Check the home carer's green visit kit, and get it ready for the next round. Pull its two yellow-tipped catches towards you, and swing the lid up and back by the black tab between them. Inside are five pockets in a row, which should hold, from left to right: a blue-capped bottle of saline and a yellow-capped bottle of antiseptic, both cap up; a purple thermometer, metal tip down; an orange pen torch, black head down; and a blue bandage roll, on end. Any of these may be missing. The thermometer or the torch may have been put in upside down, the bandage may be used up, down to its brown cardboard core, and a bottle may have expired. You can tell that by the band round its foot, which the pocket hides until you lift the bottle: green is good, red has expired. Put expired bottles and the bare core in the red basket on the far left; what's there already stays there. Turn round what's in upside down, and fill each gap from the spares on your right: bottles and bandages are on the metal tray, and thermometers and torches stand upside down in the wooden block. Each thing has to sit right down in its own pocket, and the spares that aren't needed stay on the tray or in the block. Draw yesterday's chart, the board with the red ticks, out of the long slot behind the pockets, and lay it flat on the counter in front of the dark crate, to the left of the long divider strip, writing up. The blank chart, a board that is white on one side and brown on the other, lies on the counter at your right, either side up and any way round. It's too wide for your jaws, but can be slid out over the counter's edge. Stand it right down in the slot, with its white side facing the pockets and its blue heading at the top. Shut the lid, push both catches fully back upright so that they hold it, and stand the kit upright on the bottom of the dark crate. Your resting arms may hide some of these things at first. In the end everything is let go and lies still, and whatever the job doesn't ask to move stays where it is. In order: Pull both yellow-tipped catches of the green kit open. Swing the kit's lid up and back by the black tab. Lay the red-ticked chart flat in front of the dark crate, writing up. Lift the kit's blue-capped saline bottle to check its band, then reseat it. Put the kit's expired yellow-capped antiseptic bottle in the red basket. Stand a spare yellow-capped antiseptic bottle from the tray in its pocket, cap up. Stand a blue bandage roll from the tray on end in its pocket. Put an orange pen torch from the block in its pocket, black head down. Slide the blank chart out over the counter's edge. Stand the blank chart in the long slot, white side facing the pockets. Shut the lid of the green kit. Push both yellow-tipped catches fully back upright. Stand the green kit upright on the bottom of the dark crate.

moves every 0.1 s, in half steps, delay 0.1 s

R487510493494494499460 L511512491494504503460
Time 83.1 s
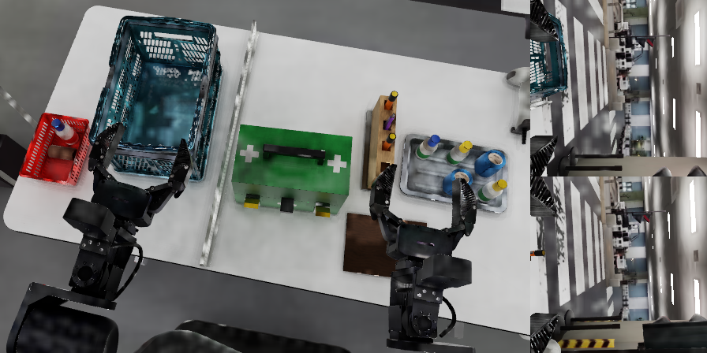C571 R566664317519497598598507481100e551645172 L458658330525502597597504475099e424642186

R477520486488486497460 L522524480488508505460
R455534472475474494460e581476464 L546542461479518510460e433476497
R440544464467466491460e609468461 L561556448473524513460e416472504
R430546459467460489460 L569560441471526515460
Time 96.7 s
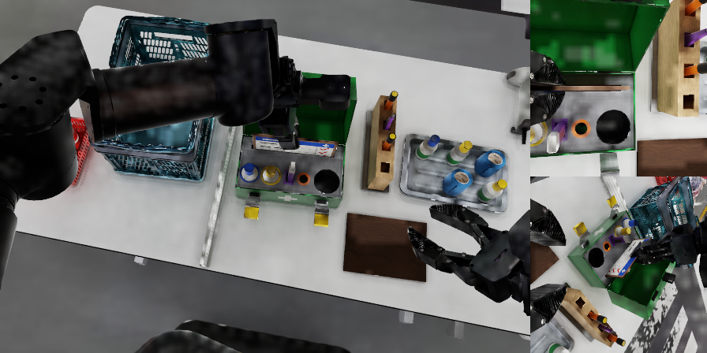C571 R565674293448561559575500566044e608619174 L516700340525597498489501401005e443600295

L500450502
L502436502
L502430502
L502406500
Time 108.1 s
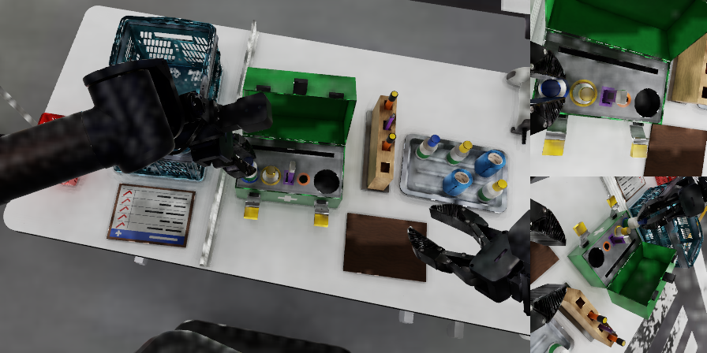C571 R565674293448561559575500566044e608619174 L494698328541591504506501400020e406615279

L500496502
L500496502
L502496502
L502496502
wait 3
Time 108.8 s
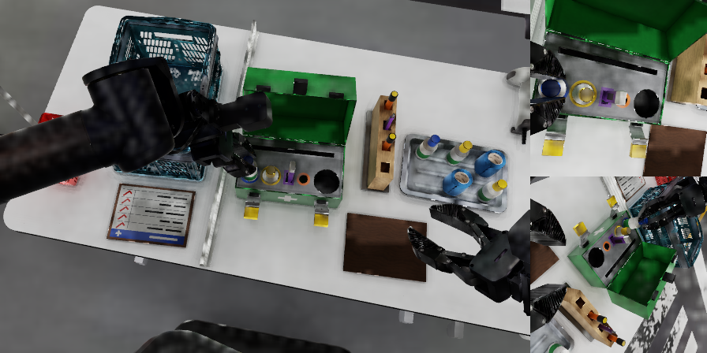C571 R565674293448561559575500566044e608619174 L494698328542591504506501400020e406615279

hold
L498506500
L498512498
L498516498
L498518498
L498516498
L500516498
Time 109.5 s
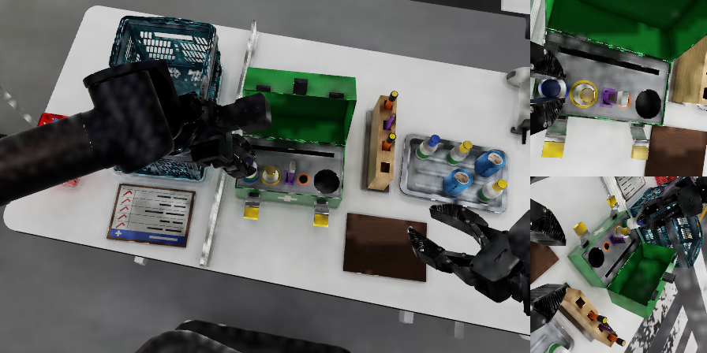C571 R565674293448561559575500566044e608619174 L494700328542591504506501400020e406615279

L500518498
L500518498
L498518500
L500518500
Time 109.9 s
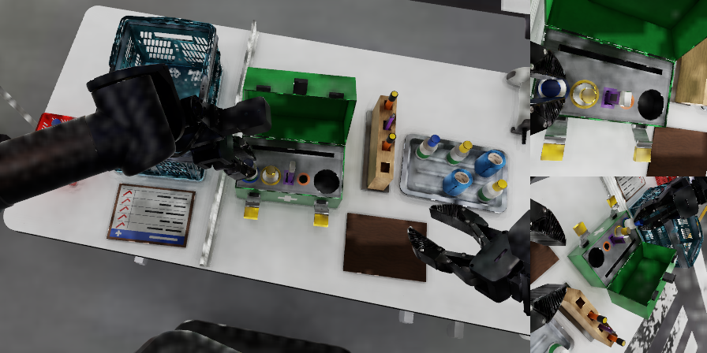C571 R565674293448561559575500566044e608619174 L494702328542591504506501400020e406616279

L500518498
L500518498
L500518498
L500516500
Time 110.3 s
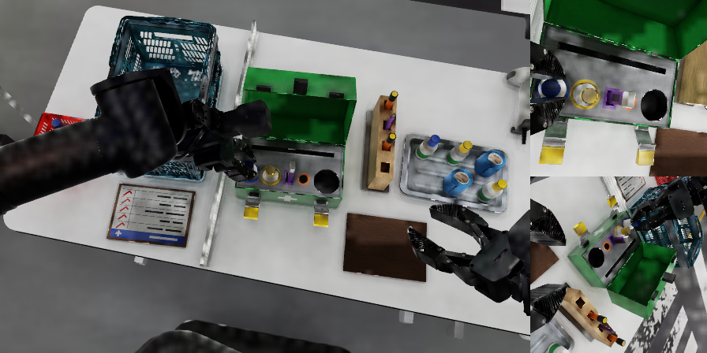C571 R565674293448561559575500566044e608619174 L494705328542591504506501400020e407617278

L500512500
L500506498
L500504498
L498504500
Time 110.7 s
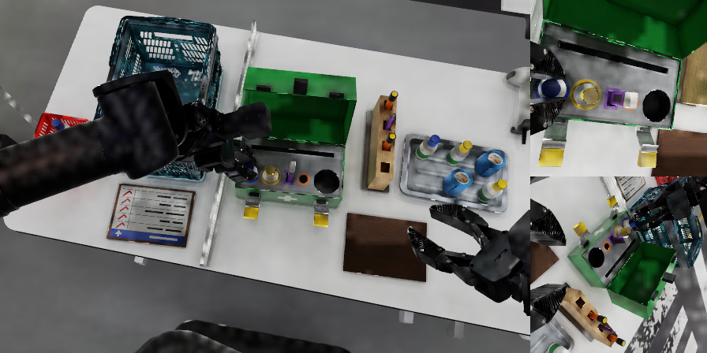C571 R565674293448561559575500566044e608619174 L494706328542591504506501400020e408618278

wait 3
L500502498500500500515
L500502498500500500515
L500500500500500500512
L500500500500500500505
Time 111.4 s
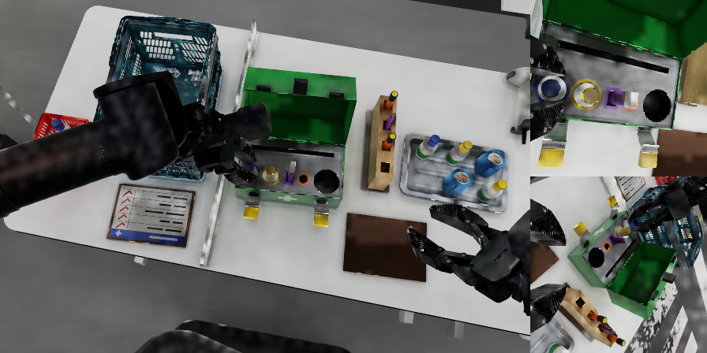C571 R565674293448561559575500566044e608619174 L494706328542591504506501400030e408618278

hold
hold
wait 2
L500464500
L500426500
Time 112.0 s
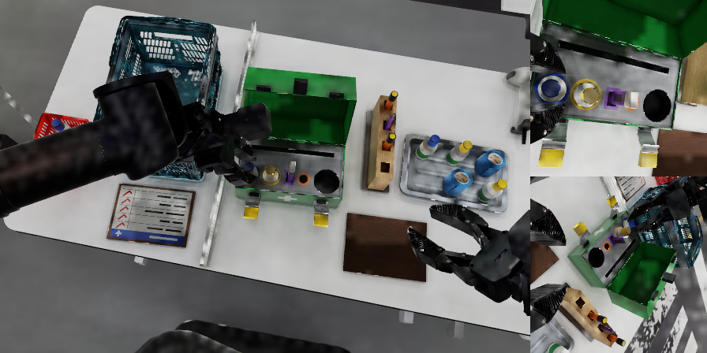C571 R565674293448561559575500566044e608619174 L494706327541591503506501400033e408618279

L534424501
L566444495
L551472489
L516486498
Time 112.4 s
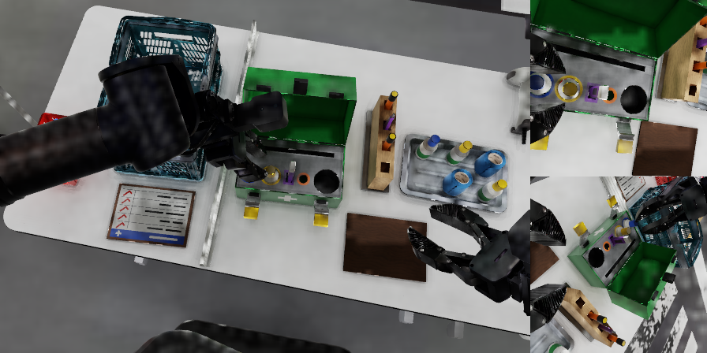C571 R565674293448561559575500566044e608619174 L501695326541591503506501400033e410615281

L496498504
hold
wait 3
L508518503
L517538504
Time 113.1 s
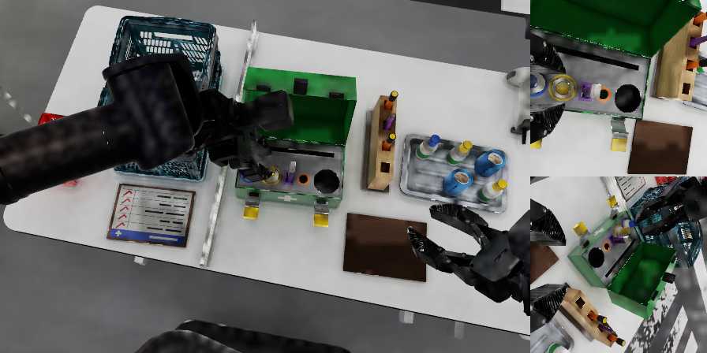C571 R565674293448561559575500566044e608619174 L502694327542591504506501400033e411616282

L516560498
L510572495
L501554494
L497532494
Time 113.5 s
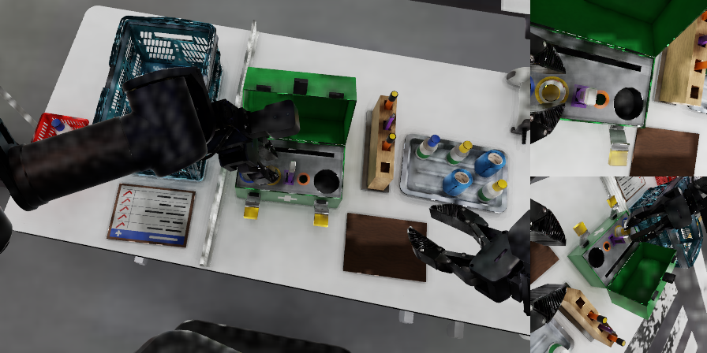C571 R565674293448561559575500566044e608619174 L505704327542591504506502400033e415619281

L500512498498500500476
L500506498498500500476
L500504496500500500482
L500502500502500500490
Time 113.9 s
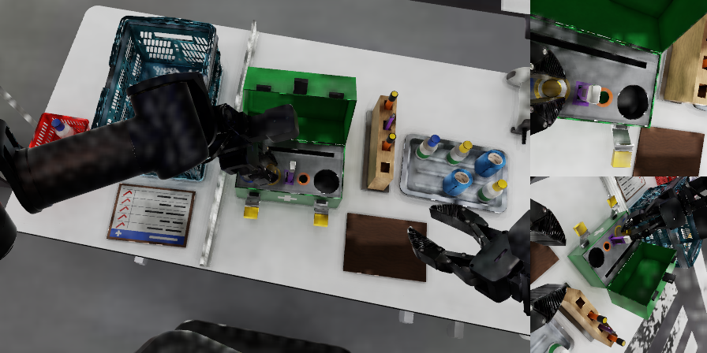C571 R565674293448561559575500566044e608619174 L505707327542591503507500400020e416620281

L500502498500500500490
L500502498500500500490
L500502500
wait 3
L498498500
L498492500
L500480500
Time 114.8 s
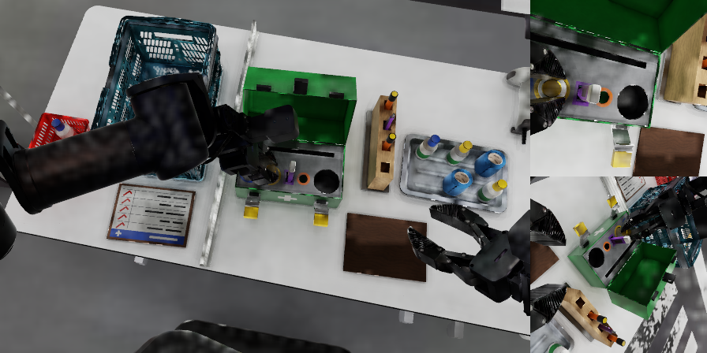C571 R565674293448561559575500566044e608619174 L505707327542591503507501400020e416620281

L502466500
L500460502
L500460502
L502470502
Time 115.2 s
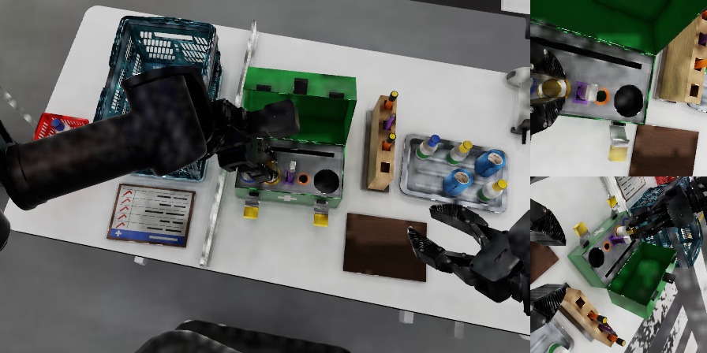C571 R565674293448561559575500566044e608619174 L505701327542591504507501400020e415618281

L502480502
L500490500
L500494500
hold
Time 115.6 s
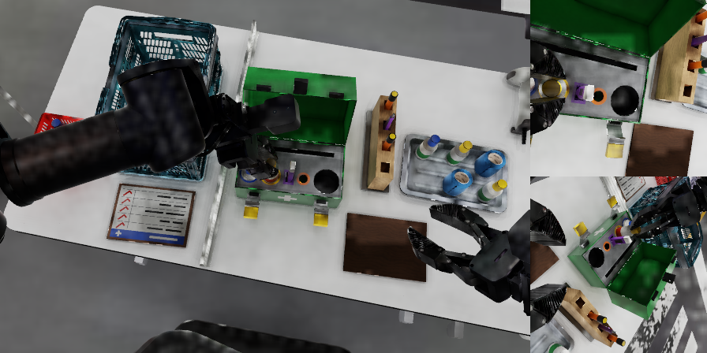C571 R565674293448561559575500566044e608619174 L505698327542591504507501400020e414617282

hold
hold
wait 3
L500484500
L500470500
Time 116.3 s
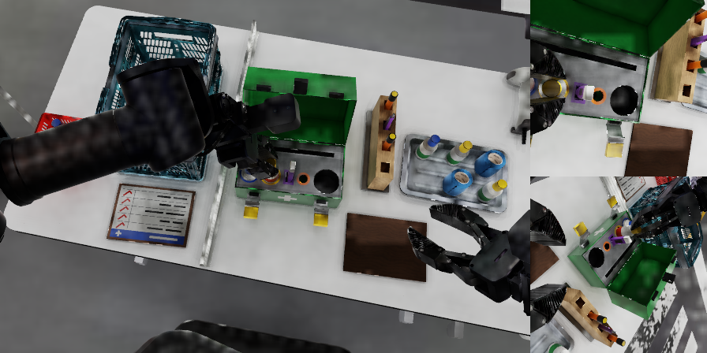C571 R565674293448561559575500566044e608619174 L505697327542591503507501400020e414617282

L492432501500498500490
L484402498500496500490
L437426490504480500490
L393470474504468500490
